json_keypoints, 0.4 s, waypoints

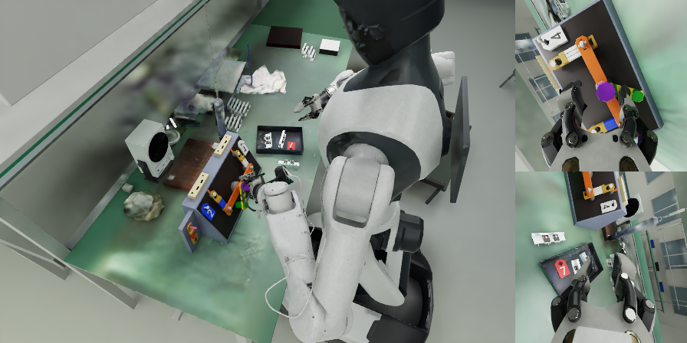R 273 -282 201, 60 73 -34, 62 -15 77, 36. L 332 87 139, 64 -46 -61, -47 40 -79, 62. Camera 48 628 995, 26 -56 -79, -91 -41 0
{"right": {"points": [200.7, -368.6, 241.3, 255.6, -277.4, 179.4, 290.0, -285.8, 222.6]}, "left": {"points": [255.0, 141.8, 212.4, 312.8, 103.0, 106.5, 351.3, 70.7, 170.7]}}

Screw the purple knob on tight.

{"right": {"points": [200.7, -368.6, 241.3, 255.4, -277.2, 179.2, 290.1, -285.8, 222.8]}, "left": {"points": [242.5, 149.0, 191.6, 308.9, 93.0, 99.2, 349.8, 85.1, 169.6]}}
